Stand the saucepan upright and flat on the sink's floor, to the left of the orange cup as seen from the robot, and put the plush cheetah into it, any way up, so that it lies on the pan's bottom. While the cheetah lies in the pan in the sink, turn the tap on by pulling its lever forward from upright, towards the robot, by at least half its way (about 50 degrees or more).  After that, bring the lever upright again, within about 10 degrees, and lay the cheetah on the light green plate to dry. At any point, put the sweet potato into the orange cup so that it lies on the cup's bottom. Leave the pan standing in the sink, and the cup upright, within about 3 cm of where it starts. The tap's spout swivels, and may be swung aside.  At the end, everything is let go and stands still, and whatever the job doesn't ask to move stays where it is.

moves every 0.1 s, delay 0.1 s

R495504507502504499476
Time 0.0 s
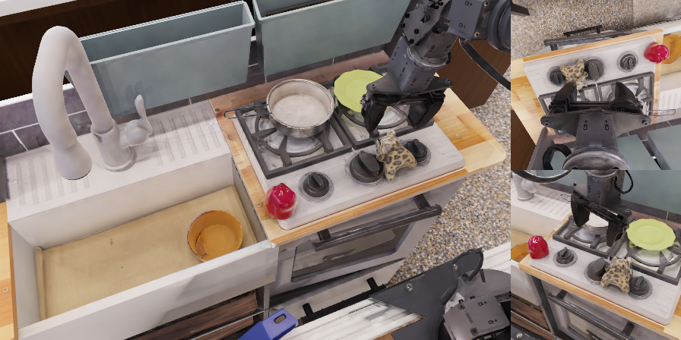C556 R539598330491600496403491479056

R489505514504506498476
R482510525507510497487
R476514532508513496500
R474516534509513496500
R475518533509513496500
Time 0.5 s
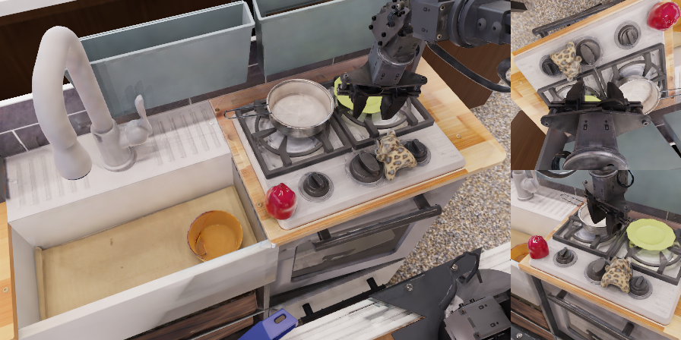C556 R533604340497600508400497500033

R477515528508510497500
R480511524507507498500
R488505512503502499500
R496502500499499500500
R498500498
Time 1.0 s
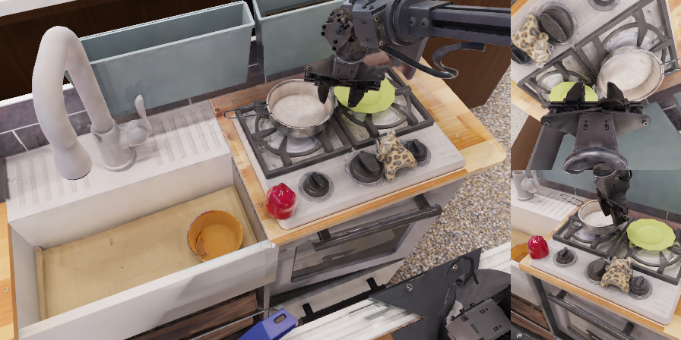C556 R526610351504598518401501516033

R497498500
R496497501
R497497501
R497498500
R497498500
R496498500
R497498500
R496497501
R496497501
R497498500
R497498501
R497498500
R496498500
R496497501
R497497500
R497499500
R497498500
R497497501
R497497501
R496498500
R496498500
R496498500
R496497501
R496497501
R497505501
R497511501
R496515500
R497517499
R498517498499499499500
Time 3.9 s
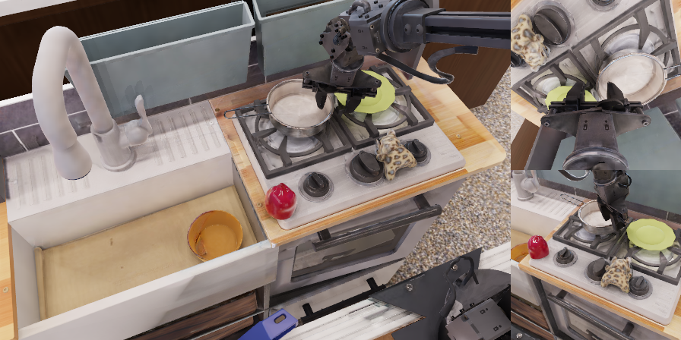C556 R526614351503598519401500515033

R499516498
R497507500
R495499502
R495496502
R497498500
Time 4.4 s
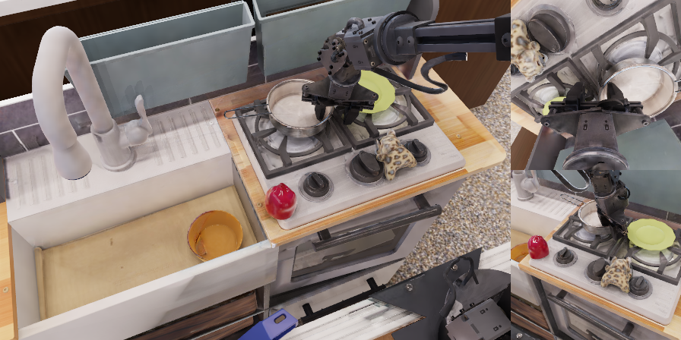C556 R526619351504598518401501515033

R496498501
R496498501
R496498501
R497498502
R496498501
R496498501
R496498502
R496498501
R496498501
R496498501
R496498501
R496498501
R497498501
R496498502
R496498502
R496498501
R496498501
R496498502
R496498502
R496497502
R496498501
R496498501
R497498501
R496498501500499501467
R496498501500499500467
R496498501500500500482
R496498501500500501493
R496498501501499501493
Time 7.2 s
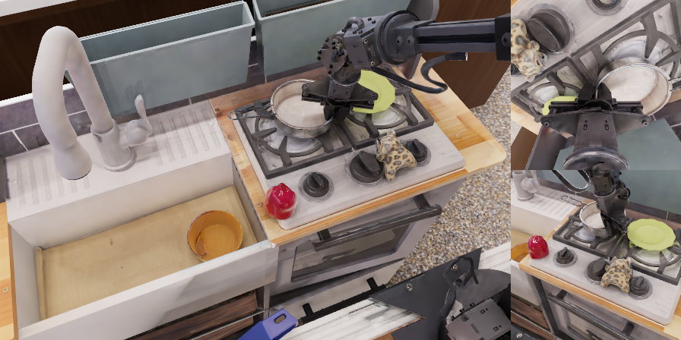C556 R526619351504598518401501515008

R497499501500499500493
R497489500
R496479499
R496476491499500500493
R496473484499501501493
R495481492501499501494
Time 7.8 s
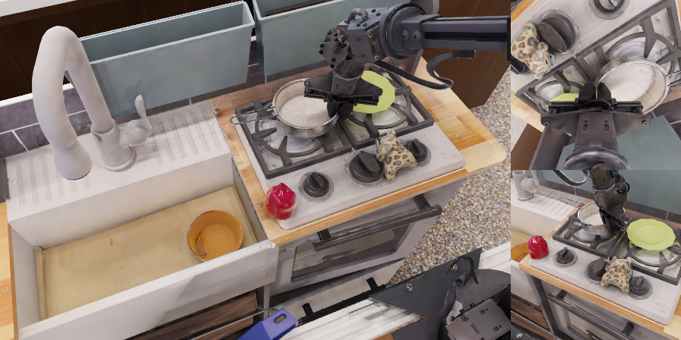C556 R527614349505599516401503516008

R495489502503498501494
R497495503
R497496502
R497496501
R497496500
R496497500
R496496501
R496496501
R497497500
R497497500
R497496501
R497496501
R497496500
R497496500
R496496501
R496495502
R497497500
R497497500
R497496500
R497496501
R496496501
R496496501
R496497500
R497496501
R497496501
R497496501
R488497489500497501494
R479497479500494501494
R468496466501491501494
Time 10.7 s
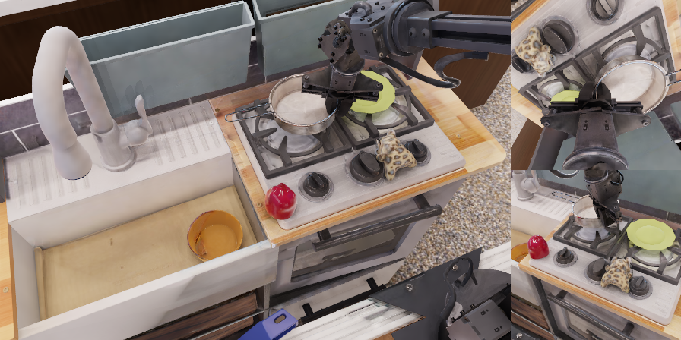C556 R524611346504598517401502514008

R461496459501489500494
R455497459500487500494
R451498463500487501494
R449499468501488501494
R448503470500488500494
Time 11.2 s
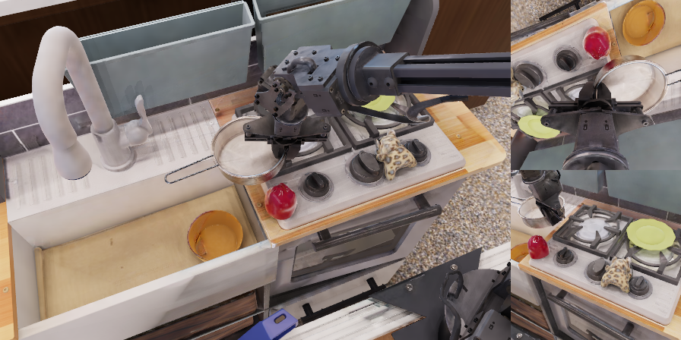C556 R507611328500598517400501498008

R445506473500487499494
R446510473500488499494
R452522476500491499494
R456533479500495499494
R465543483500497499494
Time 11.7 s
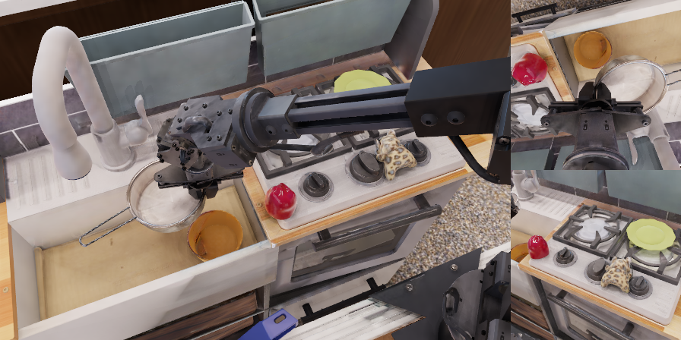C556 R481617315497598518402501481008

R468547486
R477546490
R482544492
R489537494
R492531497
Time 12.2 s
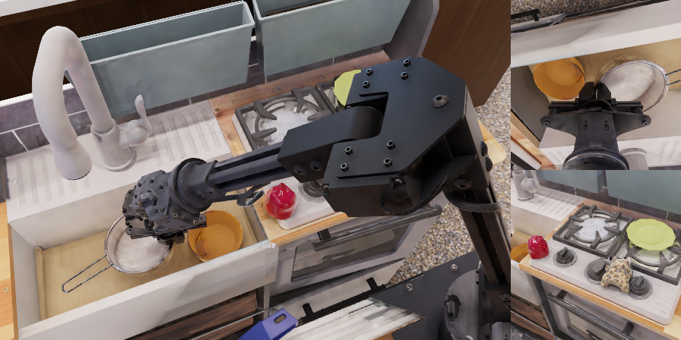C556 R470639310498598518402502479008

R491521498
R489515498501499502494
R495507499
R500501498499500500494
R499498499
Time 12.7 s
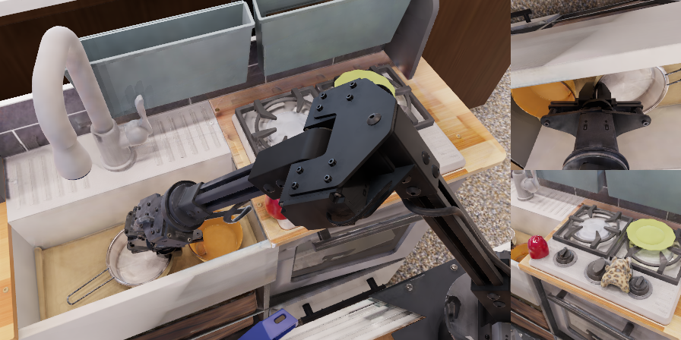C556 R468648310497598518402501479008

R498498499
R498499498
R499499498
R498499498
R498499498
R497498499
R498499498
R498499498
R498499499
R497499499
R498499499
R498499498
R498499498
R498498498
R498498498
hold
R498500498
R498500499
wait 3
R499499498
hold
hold
R500500500500499500520
R499500500500500500520
R500500500501500500514
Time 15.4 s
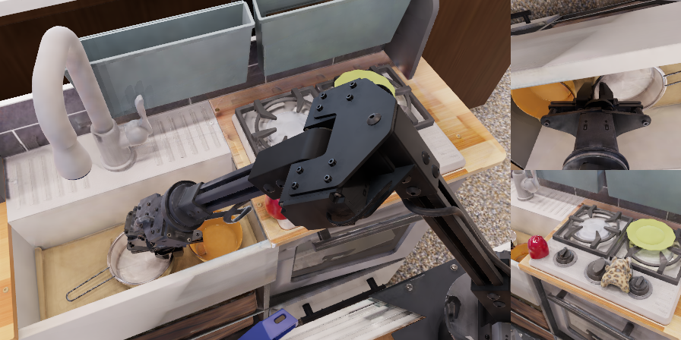C556 R468648310497598518402501479018

hold
hold
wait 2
R499487499500493499500
R500473500500486498500
R504459503500481498500
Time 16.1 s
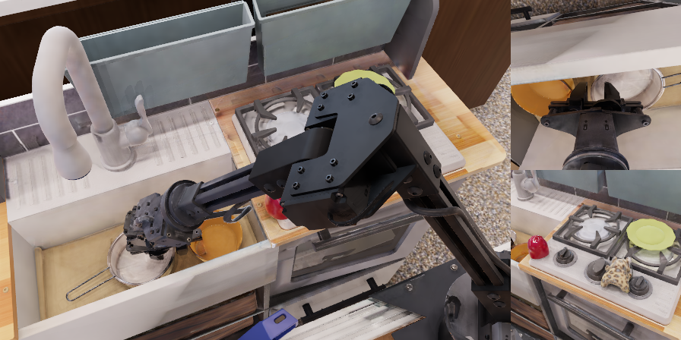C556 R468648310497598518403502475026

R509451504500477498500
R519450509500475497500
R527450513500474496500
R536453516500475497500
R541458516499474497500
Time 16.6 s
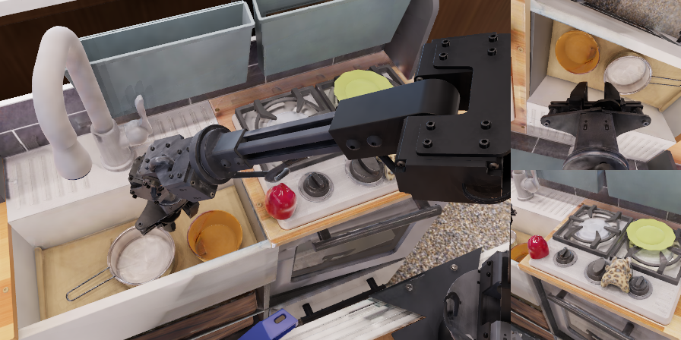C556 R477623313495598517430508429026

R548469517499475497500
R553478517500475497500
R556487517500475497500
R556491516500475497500
R557495517500475497500
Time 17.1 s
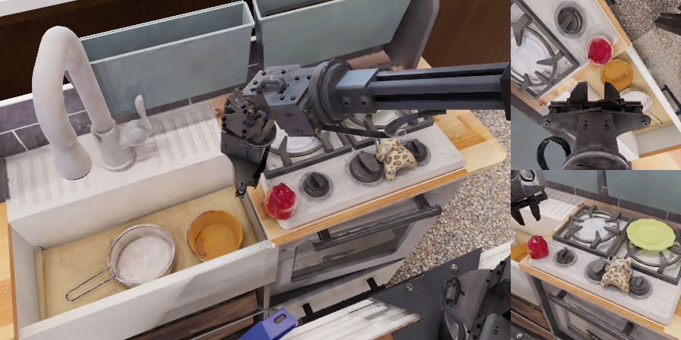C556 R503611322495599513477512403026

R557498518500475497500
R557500518500476497500
R557502518500476497500
R557503517500476497500
R557503517499476497500
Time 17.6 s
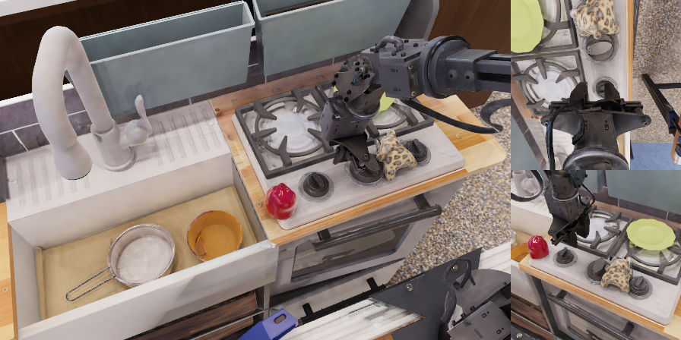C556 R530611331497599511526511404026

R548502515499482498500
R538502512499487499500
R521501505499494499500
R507501500
R501501498
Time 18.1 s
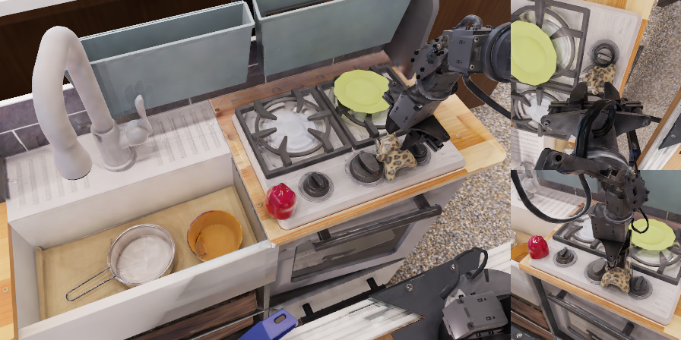C556 R551612339497599511556511418026

hold
R500501498
R500501498
hold
R500508499499500500531
R500517499499500500531
R501521499499500500518
R501522498
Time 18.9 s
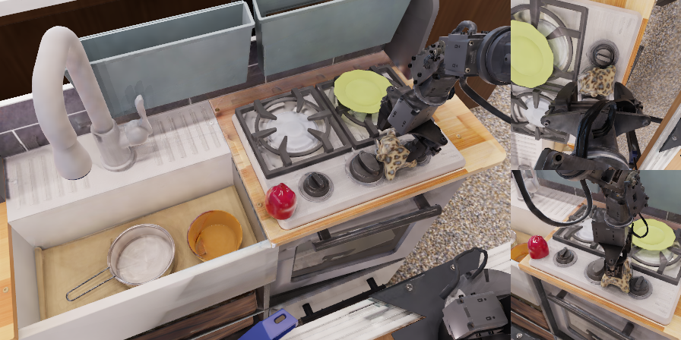C556 R551615339498599510556510418054

R502520496
R503519493498500501500
R501509497
R500500502500500499500
R500498503
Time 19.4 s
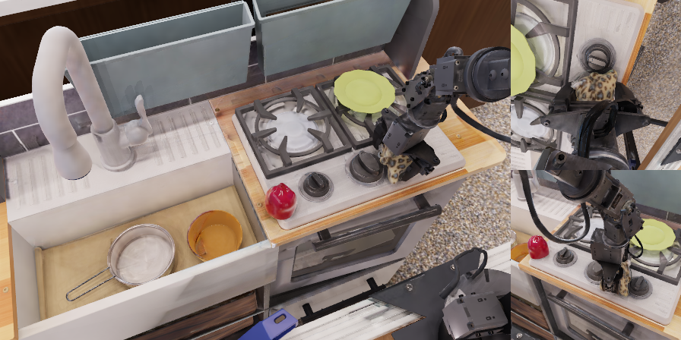C556 R551622337497600508557508418056

hold
hold
hold
R500500501501500500494
R500500501501500500494
R500500500500500500488
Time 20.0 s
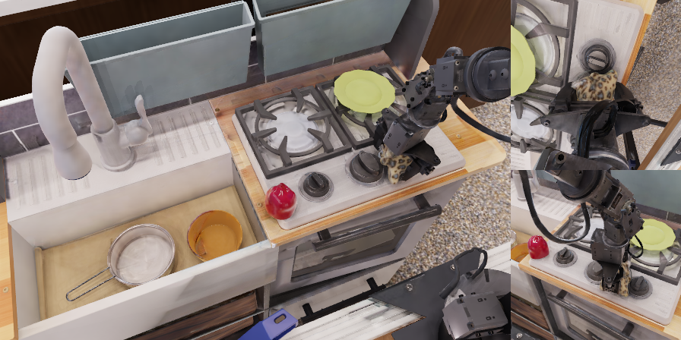C556 R551622337498600508557508418053

R500500500500500500488
R500500500500501500489
R500500500500500500490
R500500500500500500494
R500500500500500500494
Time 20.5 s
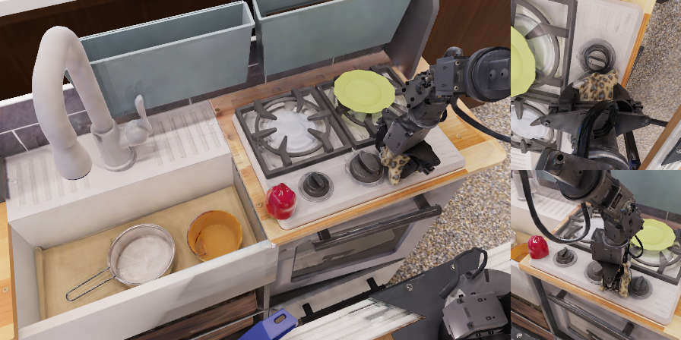C556 R551622337498600508556508418046

R500490501500500500494
R500480500500500500504
R501473501
R501466504503500500500
R500480502
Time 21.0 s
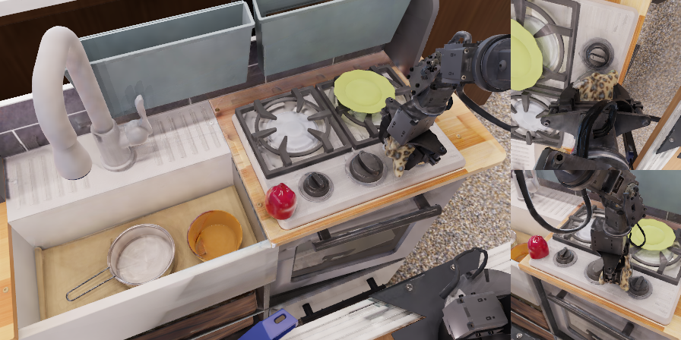C556 R551615337498600507557507418046

R499496499501500501500
R500502497
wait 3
R487498496
R474495493499502501500
R458492488498501502500
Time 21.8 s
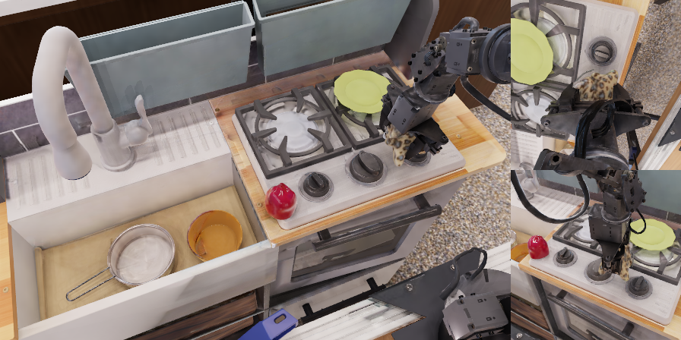C556 R549612337498600509555509417046

R448491485498501503500
R444492484499501503500
R444493482498501503500
R445495481498500503500
R444497479498500503500
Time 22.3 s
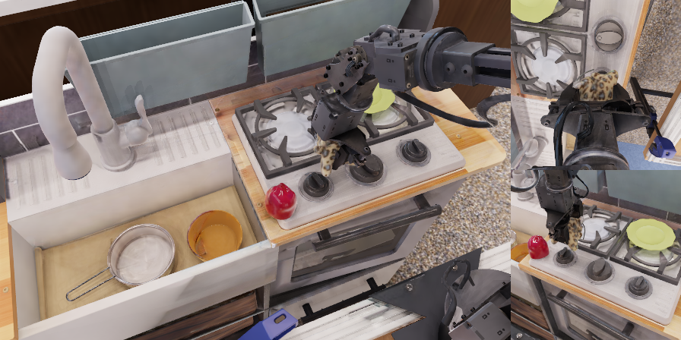C556 R523608330493599508548511413046

R445502479497501502500
R445503479497501502500
R446508478496501502500
R447513478496502502500
R449521480497502502500
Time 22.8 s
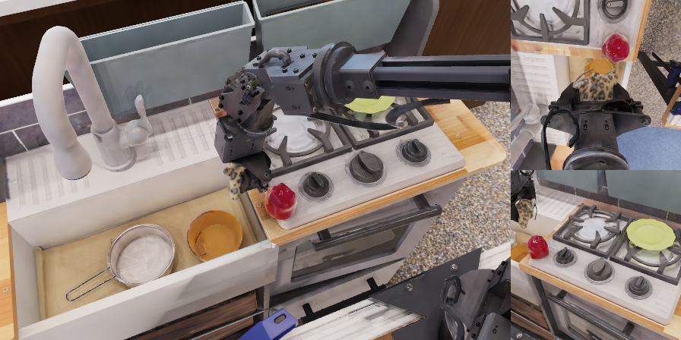C556 R496609321488599504543509410046

R451526481498501502500
R453531482498502502500
R454535483498503502500
R457540487
R458542489
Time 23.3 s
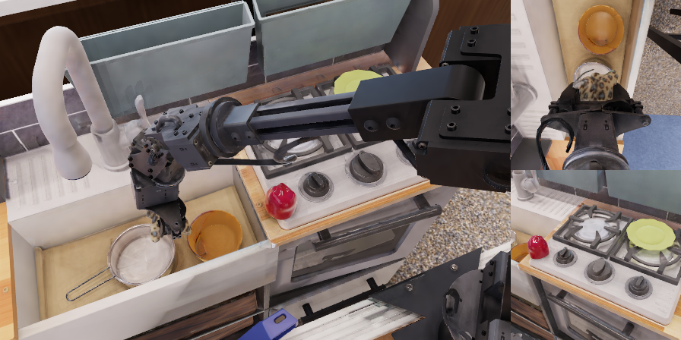C556 R472622312484599502538508408046

R469545493
R477545496
R490540498
R497534500
R496524498499500501500
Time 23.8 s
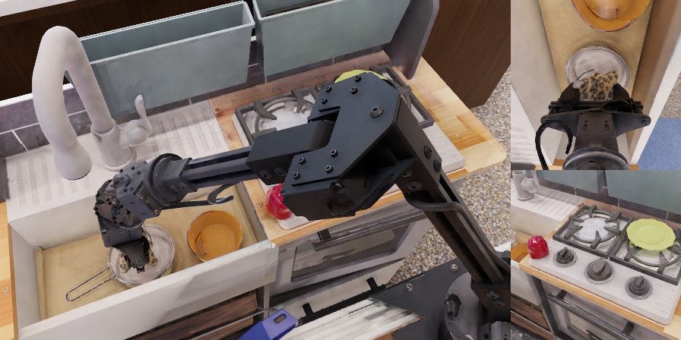C556 R460640310485599501538507408046

R494517497499499503500
R498509499500499501500
R503503501500501499500
R503501501
R502501500
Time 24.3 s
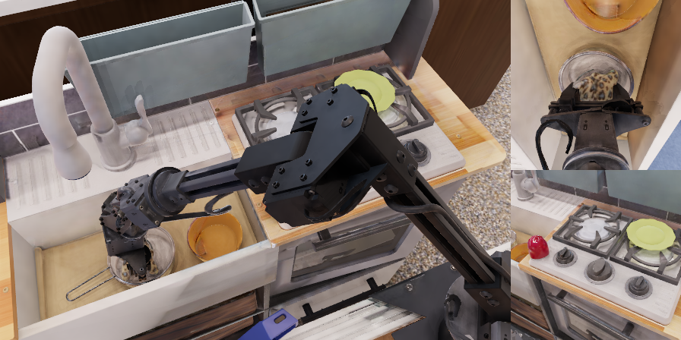C556 R459647310483599501537507408045

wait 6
R500500501500500500514
R499500500500500500512
R500501500500500500508
hold
hold
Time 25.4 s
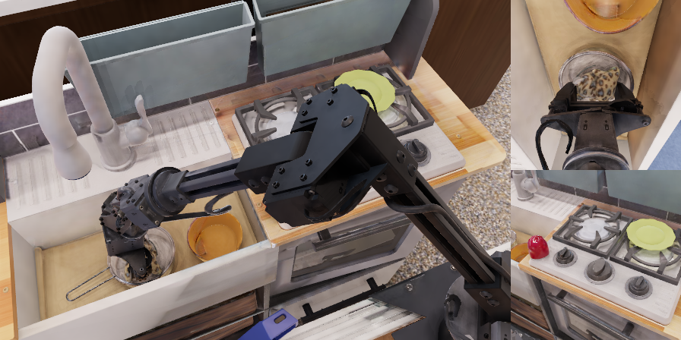C556 R459647310483599501537507408056

hold
R501489499
R501476500
R503467501
R504460502
R516459511511500503500
R527459519520500506500
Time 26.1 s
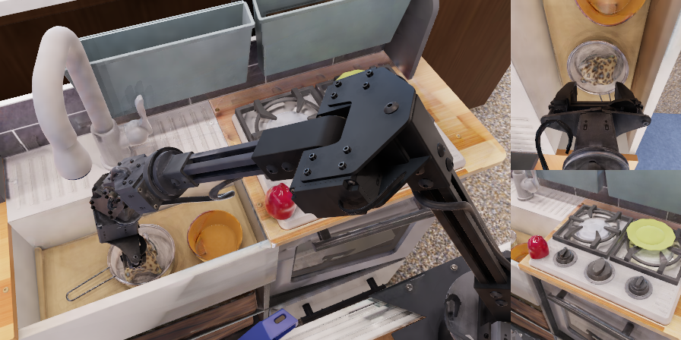C556 R461635311483598504538510408056

R526456522523500509500
R523454526523500510500
R514453529523500510500
R505452532523500510500
R495460538523500510500
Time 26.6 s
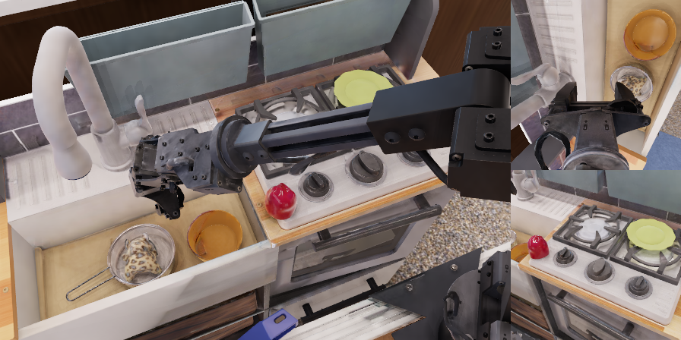C556 R471614324471586543535551421056

R490469542523500509500
R487489540516500506500
R484504534510500505500
R487515527504501502500
R489517521
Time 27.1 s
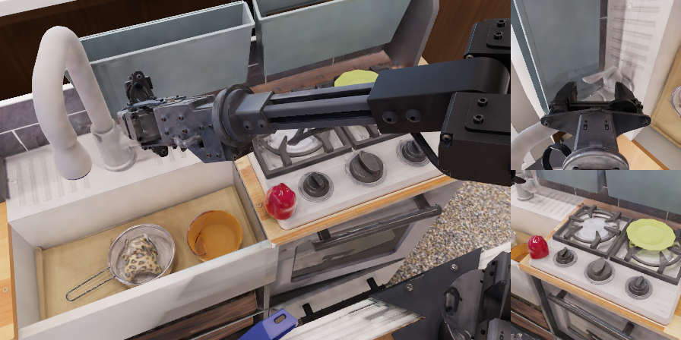C556 R466605343461564566526577441056

R494509511
R500505502
R501502499
hold
hold
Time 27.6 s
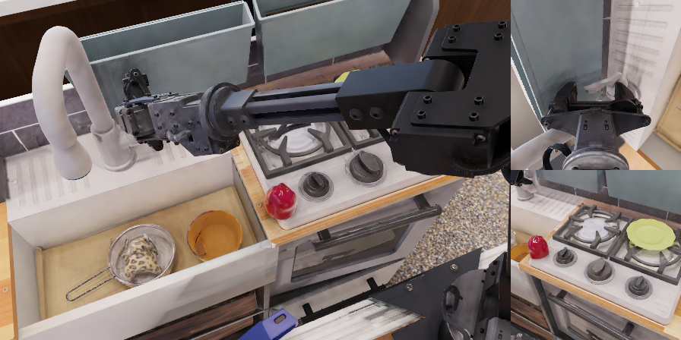C556 R464607347461564566525577441056

hold
R502502492497500498494
R504503484495500497494
R507507482494500496488
R507509480494500497488
R508514480494501496488
